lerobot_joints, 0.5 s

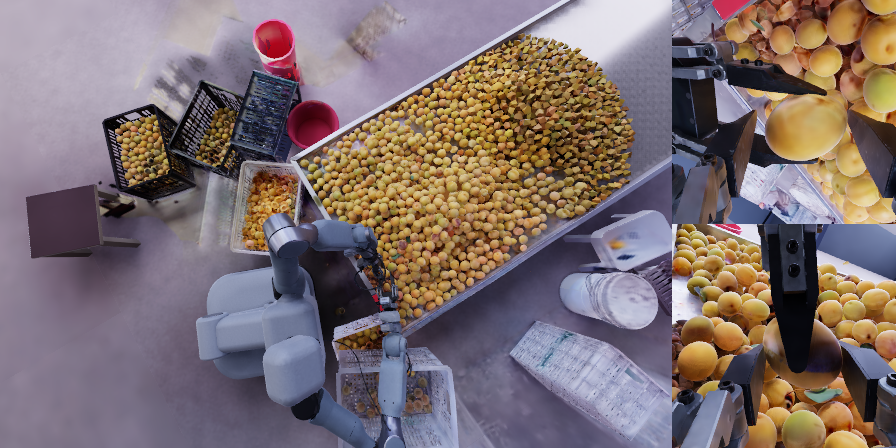R joints -151 -49 99 110 54 12 -8, 410 167 150, 11 97 -23, 89 0 45, 45. L joints 72 61 -15 -125 28 -16 -30, 404 168 150, 36 -60 -71, 23 80 -56, 59. Camera 197 291 1417, 3 11 -99, 98 -18 1
{"right_j1.pos": -150.7, "right_j2.pos": -49.5, "right_j3.pos": 99.3, "right_j4.pos": 110.3, "right_j5.pos": 53.8, "right_j6.pos": 12.0, "right_j7.pos": -8.4, "right_grip.pos": 45, "left_j1.pos": 72.4, "left_j2.pos": 61.4, "left_j3.pos": -14.7, "left_j4.pos": -125.0, "left_j5.pos": 27.5, "left_j6.pos": -15.6, "left_j7.pos": -30.3, "left_grip.pos": 58}

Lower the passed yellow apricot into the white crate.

{"right_j1.pos": -150.7, "right_j2.pos": -49.5, "right_j3.pos": 99.3, "right_j4.pos": 110.3, "right_j5.pos": 53.7, "right_j6.pos": 12.0, "right_j7.pos": -8.4, "right_grip.pos": 40, "left_j1.pos": 70.7, "left_j2.pos": 62.5, "left_j3.pos": -14.1, "left_j4.pos": -125.2, "left_j5.pos": 27.1, "left_j6.pos": -17.1, "left_j7.pos": -30.2, "left_grip.pos": 61}
